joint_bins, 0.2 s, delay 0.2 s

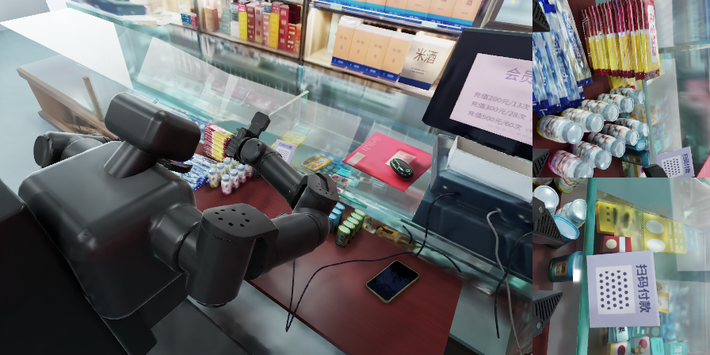R joints -66 -11 79 -87 -111 14 -72, 546 110 109, 62 14 -77, 10 -99 -10, 49. L joints 29 16 38 -150 15 64 -38, 370 342 113, 78 -22 -59, -26 -97 2, 108. Camera -178 -465 866, 59 46 -67, 62 -78 0

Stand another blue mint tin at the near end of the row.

128 133 131 144 131 129 140 117 128 128 128 128 128 128 128 255
